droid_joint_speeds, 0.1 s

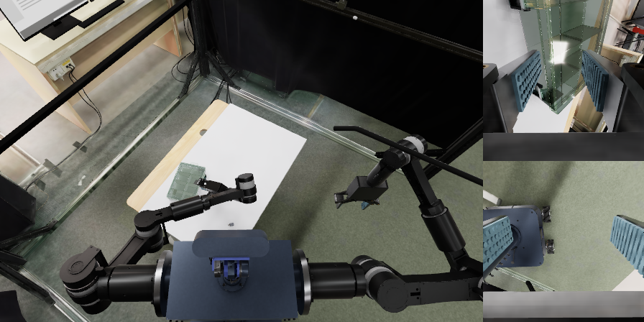R joints 30 4 -114 106 117 34, 275 -431 288, -1 1 -100, -4 -100 -1, 84. L joints 22 114 -43 155 -110 -42, 473 163 68, 46 64 -62, 16 62 77, 39. Camera -106 -17 1291, 50 -1 -87, -1 -100 1

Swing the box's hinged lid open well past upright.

[0.00, 0.00, 0.00, 0.00, 0.00, 0.00, 0.00, 0.13, -0.05, 0.01, 0.11, 0.08, -0.02, 0.51]
